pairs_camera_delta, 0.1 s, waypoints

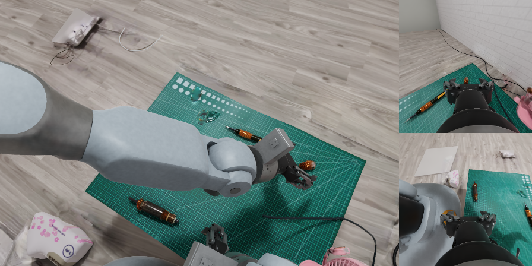R -17 260 590, -35 23 91, 42 -83 37, 101. L 265 69 703, 72 4 69, 39 80 -45, 92. Camera 762, -1 -41 -91

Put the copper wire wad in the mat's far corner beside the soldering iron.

R: position x=+0 y=-1 z=+0 rotation rx=+0.4 ry=-0.3 rz=+0.0 grip=+1 | L: position x=-4 y=-4 z=-14 rotation rx=+0.1 ry=-0.2 rz=+0.0 grip=+9
